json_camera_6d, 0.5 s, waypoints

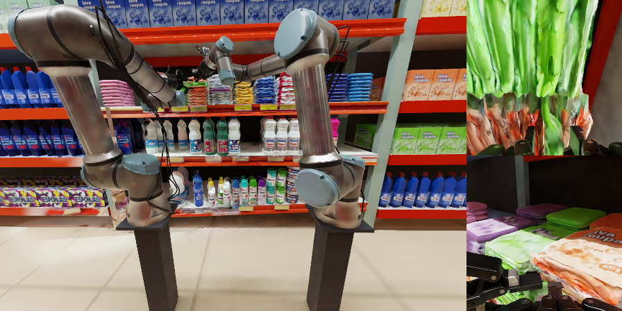R -219 -450 1003, -60 16 78, 76 -17 62, 0. L -253 -426 1013, 63 -21 75, -2 -97 -25, 41. Camera -49, -2 -97 -25
{"right": {"position": [-0.219, -0.450, 1.003], "rotation": [-0.235, -0.972, 0.023, 0.764, -0.169, 0.623], "gripper": 0.000}, "left": {"position": [-0.253, -0.426, 1.013], "rotation": [-0.778, -0.142, 0.611, -0.019, -0.968, -0.250], "gripper": 0.041}}

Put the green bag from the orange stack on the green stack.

{"right": {"position": [-0.218, -0.450, 1.007], "rotation": [-0.236, -0.971, 0.025, 0.765, -0.170, 0.621], "gripper": 0.000}, "left": {"position": [-0.253, -0.427, 1.015], "rotation": [-0.778, -0.142, 0.611, -0.020, -0.968, -0.251], "gripper": 0.001}}
